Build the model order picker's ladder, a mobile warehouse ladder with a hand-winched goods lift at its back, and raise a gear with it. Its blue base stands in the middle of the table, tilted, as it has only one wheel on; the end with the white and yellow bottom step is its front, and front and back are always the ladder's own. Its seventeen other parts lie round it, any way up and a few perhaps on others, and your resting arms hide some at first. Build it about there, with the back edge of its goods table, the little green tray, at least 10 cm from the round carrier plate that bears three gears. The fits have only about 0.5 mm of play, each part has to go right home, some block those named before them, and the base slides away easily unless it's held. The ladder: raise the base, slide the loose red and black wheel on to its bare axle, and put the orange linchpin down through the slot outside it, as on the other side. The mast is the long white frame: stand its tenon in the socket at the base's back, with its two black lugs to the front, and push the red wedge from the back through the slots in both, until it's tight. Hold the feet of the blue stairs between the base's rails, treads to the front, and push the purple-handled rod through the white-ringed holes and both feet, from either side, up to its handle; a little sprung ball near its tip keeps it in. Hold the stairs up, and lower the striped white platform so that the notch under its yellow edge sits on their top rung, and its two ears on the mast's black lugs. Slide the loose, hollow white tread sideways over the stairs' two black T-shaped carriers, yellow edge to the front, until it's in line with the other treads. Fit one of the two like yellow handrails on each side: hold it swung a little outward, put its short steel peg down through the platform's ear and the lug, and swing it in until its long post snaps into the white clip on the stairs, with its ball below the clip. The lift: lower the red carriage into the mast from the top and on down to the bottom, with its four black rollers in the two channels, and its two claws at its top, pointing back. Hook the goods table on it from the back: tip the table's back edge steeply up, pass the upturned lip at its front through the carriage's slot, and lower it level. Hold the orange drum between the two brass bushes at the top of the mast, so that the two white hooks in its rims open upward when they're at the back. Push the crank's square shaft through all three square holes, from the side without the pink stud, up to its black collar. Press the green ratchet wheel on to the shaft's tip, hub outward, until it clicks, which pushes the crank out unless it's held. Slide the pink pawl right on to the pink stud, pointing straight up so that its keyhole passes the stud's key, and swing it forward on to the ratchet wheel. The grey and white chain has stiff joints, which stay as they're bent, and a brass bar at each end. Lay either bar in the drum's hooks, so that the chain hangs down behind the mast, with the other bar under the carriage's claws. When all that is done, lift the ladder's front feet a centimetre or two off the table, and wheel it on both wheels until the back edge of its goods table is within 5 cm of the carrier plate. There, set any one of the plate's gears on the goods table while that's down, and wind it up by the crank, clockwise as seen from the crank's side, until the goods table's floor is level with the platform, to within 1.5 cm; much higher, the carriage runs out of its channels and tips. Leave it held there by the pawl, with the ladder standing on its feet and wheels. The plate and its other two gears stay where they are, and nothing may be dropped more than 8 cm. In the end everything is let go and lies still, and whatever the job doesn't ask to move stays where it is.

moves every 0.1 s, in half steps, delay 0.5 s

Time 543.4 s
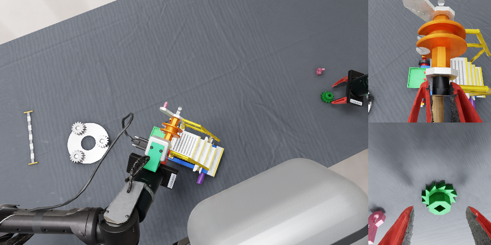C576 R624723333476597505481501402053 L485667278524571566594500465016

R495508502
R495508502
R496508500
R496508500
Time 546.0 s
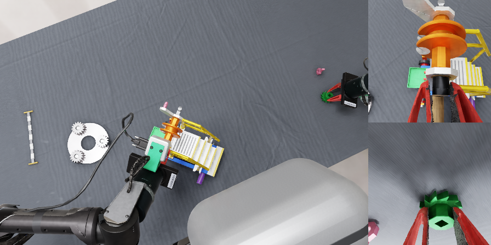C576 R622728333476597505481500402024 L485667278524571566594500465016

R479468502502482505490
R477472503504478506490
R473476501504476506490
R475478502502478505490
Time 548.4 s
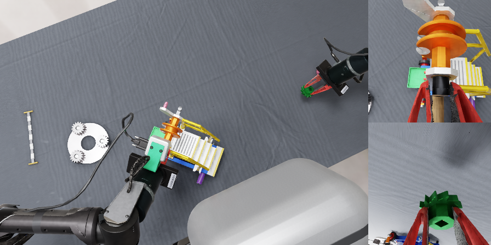C576 R597712333459590487565519426024 L485667278524571566594500465016

R476484500504480511490
R476484500507480510490
R476482500508474512490
R478482499506478511490
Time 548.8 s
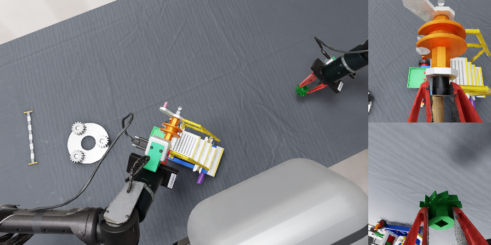C576 R593710333457589483576525440024 L485667278524571566594500465016

R478484501507480510490
R474482499508474512490
R476482500504480511490
R476482500504480511490
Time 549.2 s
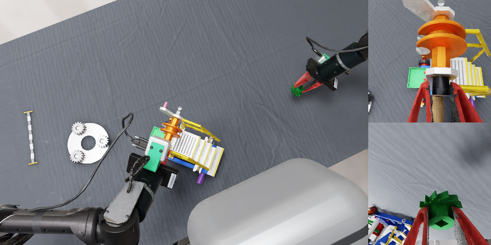C576 R588709333454587479583533456024 L485667278524571566594500465016

R476482500508474512490
R478482501506480511490
R476482500508480512490
R477482498509476513490
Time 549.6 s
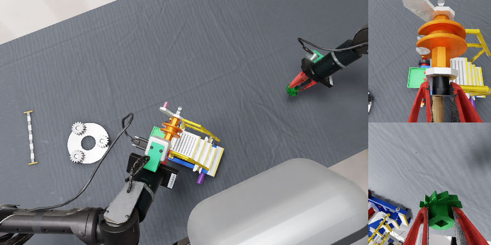C576 R583707332452584476587540470024 L485667278524571566594500465016

R478482499506480511490
R477482498505480513490
R474480499509476515490
R478482499508480512490
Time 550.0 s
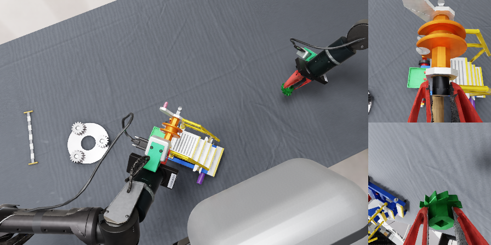C576 R579705332451582472587548488024 L485667278524571566594500465016

R478482499508480512490
R478482499507478514490
R478482501505482513490
R479482502506484511490
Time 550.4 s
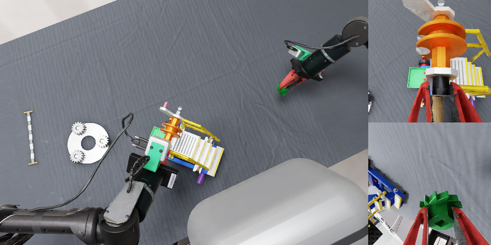C576 R574703332449580468583556505024 L485667278524571566594500465016

R483482499508482512490
R483482499506484511490
R485484500504486511490
R487484500505488509490
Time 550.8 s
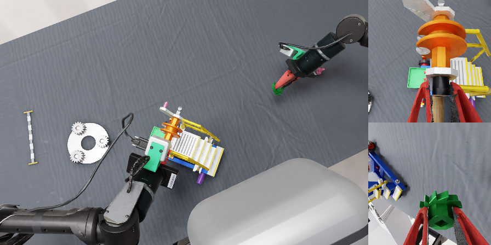C576 R570702331447577464576562520024 L485667278524571566594500465016

R487484500505488509490
R487484499505488509490
R489486499503490508490
R491486500503492508490
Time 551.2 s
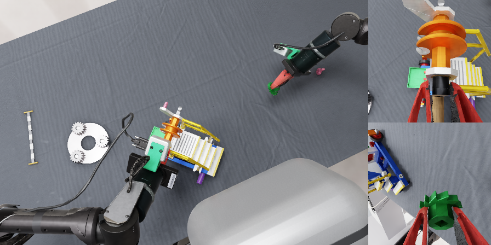C576 R566700331446575461569566531024 L485667278524571566594500465016

R493486501503494508490
R495486502502496505490
R495488502502496505490
R493488501504494506490
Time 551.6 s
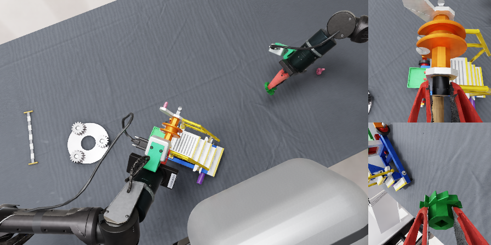C576 R564699330446574459563568539024 L485667278524571566594500465016

R494488499502494505490
R496486500502494505490
R496486500502494505490
R495488502502496505490
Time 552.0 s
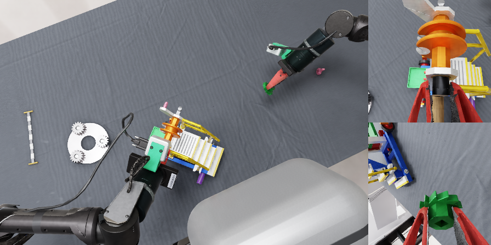C576 R562699331445573458559569543024 L485667278524571566594500465016

R493488501502496505490
R496488500502496505490
R496486500501494507490
R495486502501494507490
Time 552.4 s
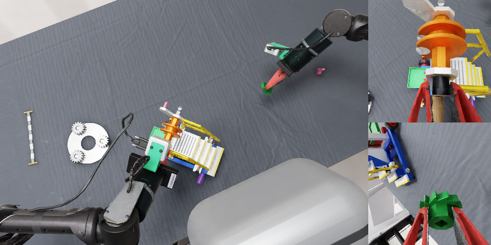C576 R561698330445572457555569546024 L485667278524571566594500465016

R495488502502496505490
R496488500
R499488502
R500488500
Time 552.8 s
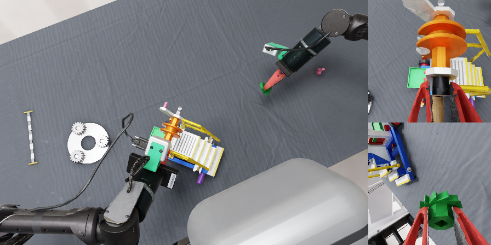C576 R560698330445571456551570549024 L485667278524571566594500465016

R500490500
R502490501
R502492501
R500494500
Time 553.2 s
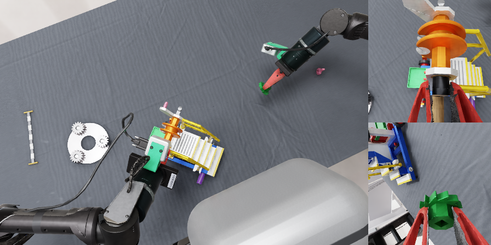C576 R559697330445571456549571551024 L485667278524571566594500465016

hold
hold
hold
R490496498505488509490
R478490496510478516490
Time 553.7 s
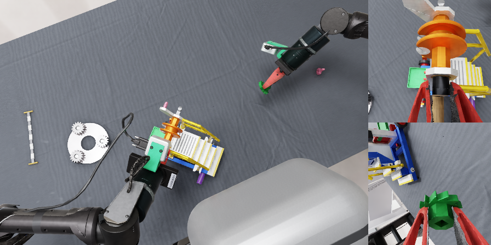C576 R559696330444570456549571551024 L485667278524571566594500465016

R478492499508482512490
R474490499507482514490
R472490498510478518490
R475492497508482512490
R475492497508484512490
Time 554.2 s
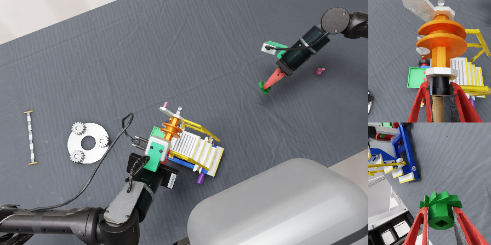C576 R558695330443568454540572557024 L485667278524571566594500465016

R472490498510480518490
R477490498509482515490
R475490497509482515490
R473490496510480518490
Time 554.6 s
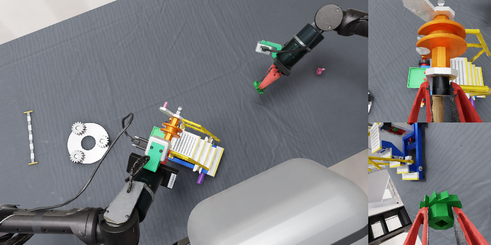C576 R553693329443565450525571566024 L485667278524571566594500465016

R475492497507484514490
R475492497506484516490
R473490496509482519490
R475490497509484515490
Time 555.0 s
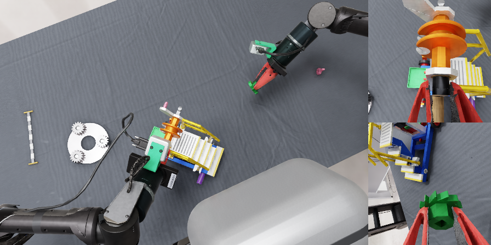C576 R549691329442562447507568573024 L485667278524571566594500465016

R473490496509484515490
R471488496509482519490
R476490495508484517490
R476490495508484517490
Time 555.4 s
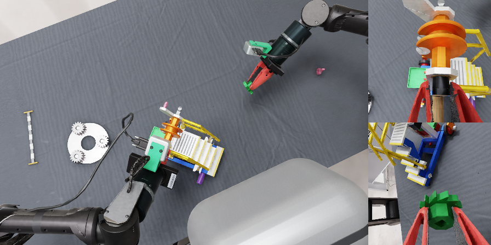C576 R544689328442558444489563577024 L485667278524571566594500465016

R473490496509482519490
R473492496509486515490
R474490495508486517490
R472488494511482520490
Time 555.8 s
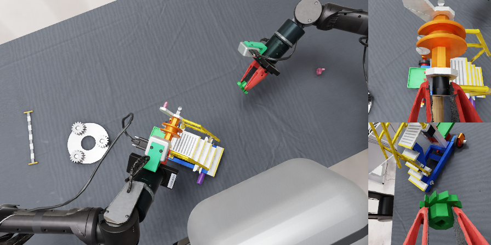C576 R540687327442555440472556578024 L485667278524571566594500465016

R476490495508486517490
R472490494508486517490
R472490494509484519490
R474490495507484519490
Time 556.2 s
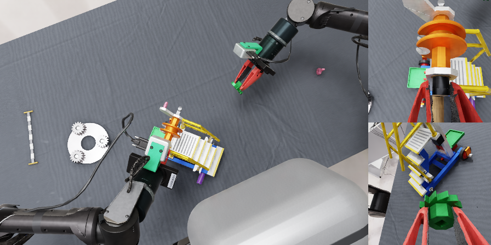C576 R535685326441551437456545578024 L485667278524571566594500465016

R474490495507486519490
R472488494509486519490
R474488495509486519490
R473488492509486519490
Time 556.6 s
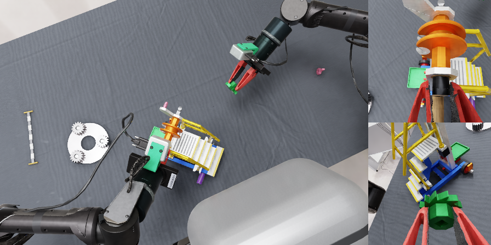C576 R531683325442548434442533575024 L485667278524571566594500465016

R473490492508486521490
R475490493507488519490
R473490492507488519490
R473488492510486522490
